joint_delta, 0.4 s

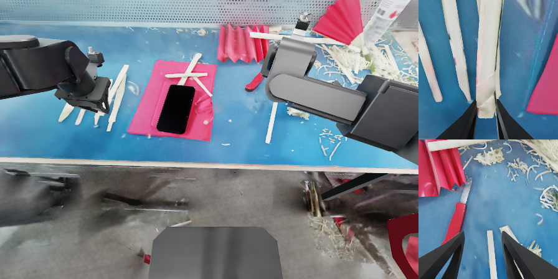R joints -54 24 76 -95 -14 -89 89, 632 -173 88, 64 -27 -72, -39 -92 0, 47. L joints 78 -56 -100 103 93 44 -62, 535 315 44, 8 4 -100, -7 -100 -4, 22. Torso joints 69. Base. Camera 219 25 435, 50 0 -87, 0 -100 0

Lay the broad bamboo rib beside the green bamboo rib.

R514495500504498501488501 L492494503496496500501478 T494 B500500503
